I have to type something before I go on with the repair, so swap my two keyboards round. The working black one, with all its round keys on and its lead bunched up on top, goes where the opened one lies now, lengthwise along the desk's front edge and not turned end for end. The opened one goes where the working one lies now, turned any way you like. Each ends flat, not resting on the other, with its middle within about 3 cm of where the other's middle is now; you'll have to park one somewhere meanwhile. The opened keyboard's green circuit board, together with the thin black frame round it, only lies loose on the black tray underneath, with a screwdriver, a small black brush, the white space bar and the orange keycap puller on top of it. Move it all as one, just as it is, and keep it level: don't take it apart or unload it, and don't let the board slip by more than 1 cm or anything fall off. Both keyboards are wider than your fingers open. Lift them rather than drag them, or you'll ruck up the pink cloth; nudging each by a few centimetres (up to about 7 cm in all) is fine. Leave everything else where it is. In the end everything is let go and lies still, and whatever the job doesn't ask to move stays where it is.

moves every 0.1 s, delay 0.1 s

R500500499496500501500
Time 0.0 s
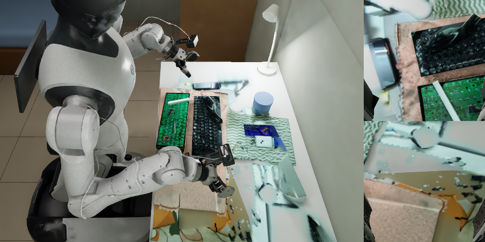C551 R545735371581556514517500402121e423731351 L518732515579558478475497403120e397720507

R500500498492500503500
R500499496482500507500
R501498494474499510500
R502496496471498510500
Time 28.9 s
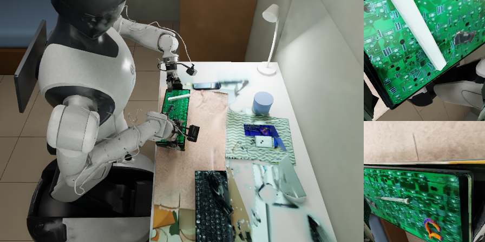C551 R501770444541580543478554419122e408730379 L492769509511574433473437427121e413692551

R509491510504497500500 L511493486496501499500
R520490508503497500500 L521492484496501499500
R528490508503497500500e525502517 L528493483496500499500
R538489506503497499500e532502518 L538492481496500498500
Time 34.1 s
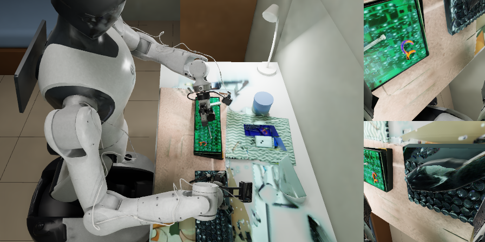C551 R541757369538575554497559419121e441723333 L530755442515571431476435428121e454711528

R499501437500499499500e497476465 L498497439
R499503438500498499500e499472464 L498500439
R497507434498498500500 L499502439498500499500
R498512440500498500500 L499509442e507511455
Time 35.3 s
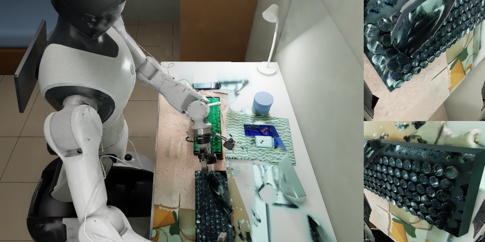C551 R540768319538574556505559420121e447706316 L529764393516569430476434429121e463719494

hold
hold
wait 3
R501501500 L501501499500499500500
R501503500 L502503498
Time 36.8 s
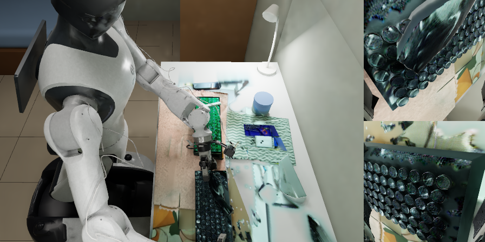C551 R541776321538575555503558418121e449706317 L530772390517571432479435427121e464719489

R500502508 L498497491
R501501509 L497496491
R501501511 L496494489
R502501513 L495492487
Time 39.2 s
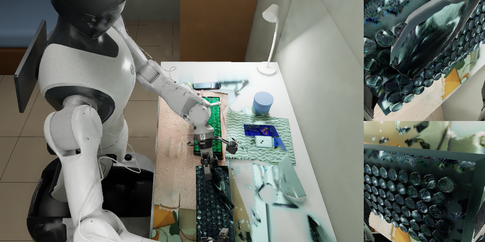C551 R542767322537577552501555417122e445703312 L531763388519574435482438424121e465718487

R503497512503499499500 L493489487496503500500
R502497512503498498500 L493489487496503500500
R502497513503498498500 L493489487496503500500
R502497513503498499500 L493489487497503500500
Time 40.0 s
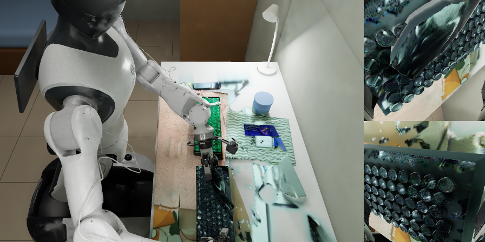C551 R542767322537577552501555417122e445703312 L531763388519574435481438424121e465718487

R503498513503499498500 L494489488497503500500
R502498513503499498500 L493489488497503500500
R502498513503498499500 L494489488497502500500
R503496513503498499500 L493490488496502500500
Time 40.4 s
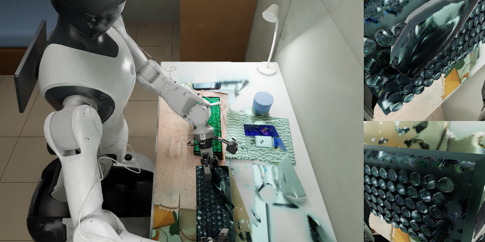C551 R542767322538577552501555417122e445703312 L531762388518574435481438424121e465718487

R500496512503498499500 L491489487496502499500
R497496512503498499500 L489488488496503499500
R485494511503498499500 L477487489497503500500
R473493511502499499500 L465487490497503500500
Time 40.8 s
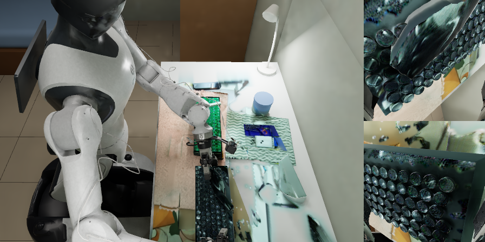C551 R540766322538577552501556417122e442701311 L529762388519574435482438424121e464719488

R454494515 L447487494496503500500
R441495522502497500500 L436487501497503500500
R436499534502497501500 L430489515497503500500
R456502531502497501500 L456490509496503500500e468510520
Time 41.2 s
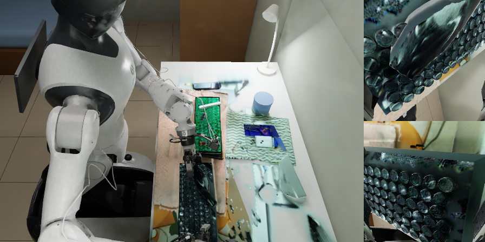C551 R523763325540576552502556417122e425693305 L511760392519574435481438424121e453723496

R452501539502497501500 L457492516497503500500e464507523
R455497555 L456489534496502499500
R454499572503497501500 L453492550497503501500
R472496577504497500500 L471492555497502500500
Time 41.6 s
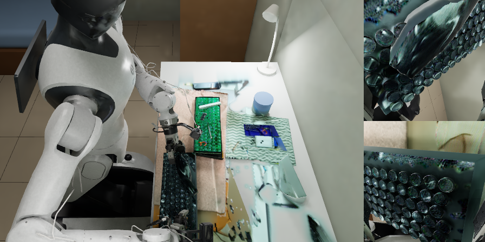C551 R506765340539577550501554416122e409690305 L495760406519574435481438424121e438724511

R485494577504497499500 L484492555497502500500
R491494579504497499500 L491493556497502500500
R494493580504497499500 L494493557497502500500e468474537
R495491580504496499500 L495493557e468472533
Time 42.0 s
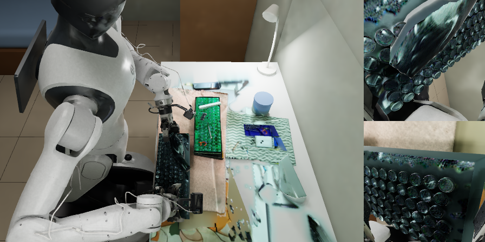C551 R501765370539577550500554416122e408696309 L490760436518573434479437425121e424713534

R495491580504496499500 L494494557
R496490581504497499500 L495494557
R496489581505497499500 L495495557
R496488581506496498500 L496497558
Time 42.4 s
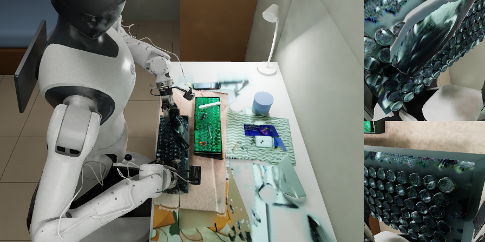C551 R501766396539578549500553415122e416709317 L490759463518573433479437425121e414699547

R495489581505497499500e519544544 L495498558
R494489581505497500500e520541550 L495497558e483472511
R494489581505497500500 L495498557e483479506
R494491574505497499500 L496498550
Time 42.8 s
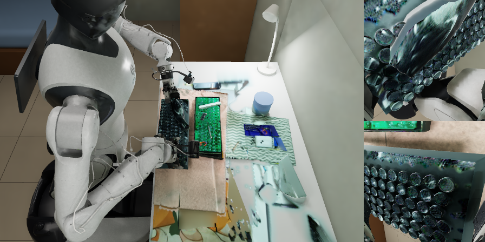C551 R500765420539578549500554416122e422722331 L490760486517573434479437425121e409687553

R494492568505496499500 L496499544
R494499552504496500500e502516542 L496505529
R494503540503497500500e493512536 L497511517
R493510526503498501500 L498516503497501500500
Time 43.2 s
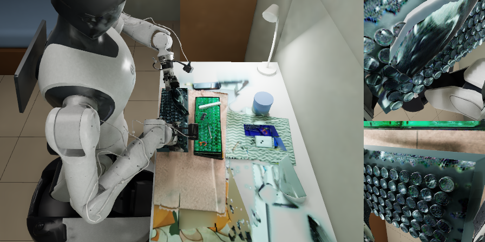C551 R501767440540577550501555416122e427730347 L489764507517573434480437425121e407684554

R493513518504497501500 L498519494497501500500
R493513513503498501500 L498516489496501499500
R494509512503498500500e486502513 L499513489496501499500
R495502512503497500500e487502513 L500506489497501499500
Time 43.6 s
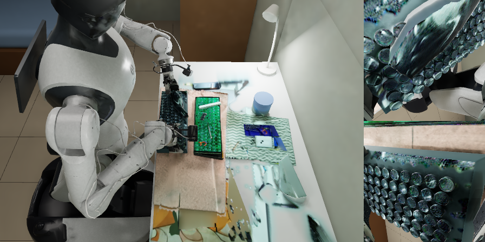C551 R500774442540577551501555416122e424731351 L489772508517574435480438424121e409687553

R494499511504498501500 L499500488497502500500
R495495511504498500500 L499498488496501500500
R494495512503498500500 L498498489496501500500e497506496
R494495512503498501500 L497498489497501500500
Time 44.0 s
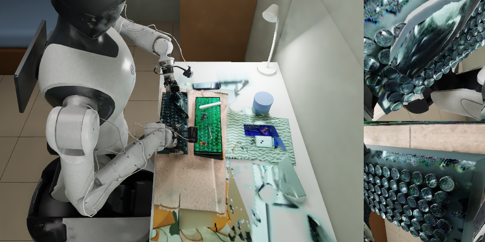C551 R500775442540576551501555417122e421732353 L490773508517574435480438425121e409689553

R494495512503498501500 L497497488497501499500
R494495512503498501500 L497497488497501500500
R494495512503498500500 L497497489497501500500
R494495512503497500500 L497497489497501500500
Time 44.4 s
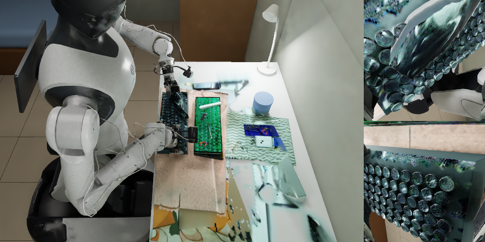C551 R500775442540576551501555417122e421732353 L490773508517574435480438424121e409689552

R494495512503497501500 L497497488497501500500
R494495510503497501500 L497497491497501500500
R496496508503498500500 L498497493496501500500
R498498503503498500500 L499498498496501500500
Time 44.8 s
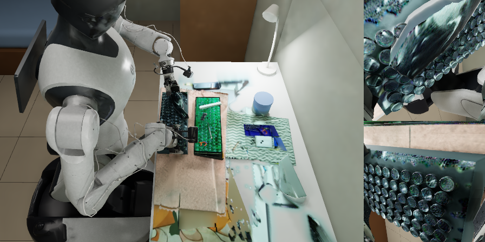C551 R500775442539576551501555417122e421732353 L490773508517573434480438425121e409689552

R499499498502498500500 L500499504
R500499494 L500499507
R500500491e491499499 L500499510
R500494491e492499500 L501493509
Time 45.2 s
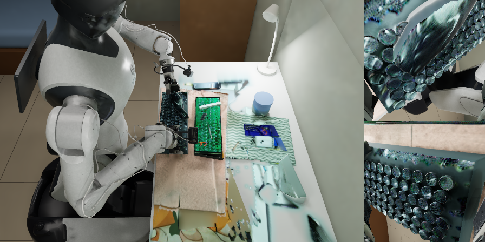C551 R500774441538575554503557418121e421731352 L490773510517571432479435427121e410689552

R500488493 L501487508
R505476493 L503476507
R508469492 L505468507
R511466493 L507468507
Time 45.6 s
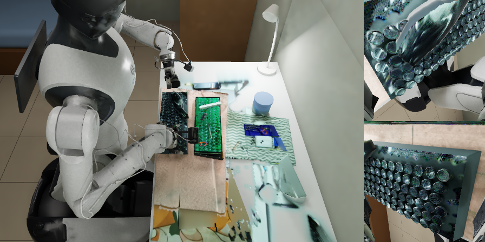C551 R500768438537576554502557418121e420731351 L491765513517571432479435427121e410685554

R511470493e506502505 L507472507
R508481494e499502510 L504483504
R504489498 L502491502
R500497499 L499497500
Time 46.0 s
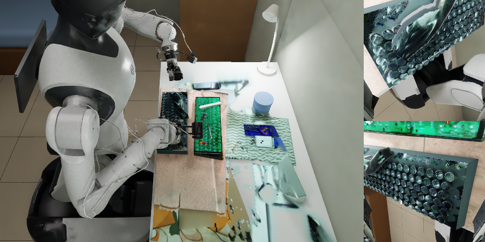C551 R504758435538575554503557418121e423732352 L494756516517571432479435427121e410680556

hold
hold
hold
hold
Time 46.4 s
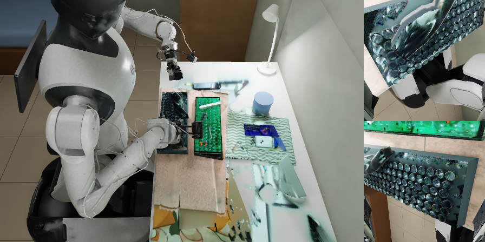C551 R504757435538575554503557418121e423732352 L494755516517571432479435427121e410680556

hold
hold
hold
hold
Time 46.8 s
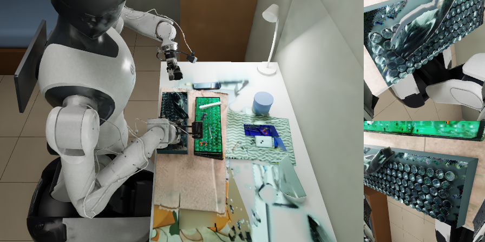C551 R504757435538575554503557418121e423732352 L494755516517571432479435427121e410680556

hold
hold
hold
hold
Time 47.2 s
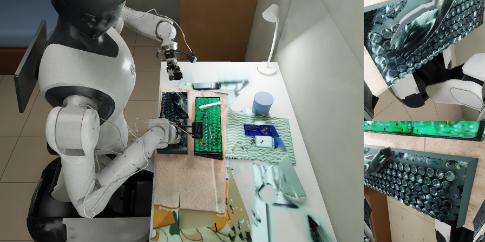C551 R504757435538575554503557418121e423732352 L494755516517571432479435427121e410680557

hold
hold
hold
hold
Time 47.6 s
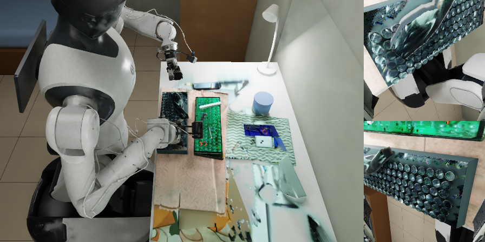C551 R504757435538575554503557418121e423732352 L494755516517571432479435427121e410680557

done
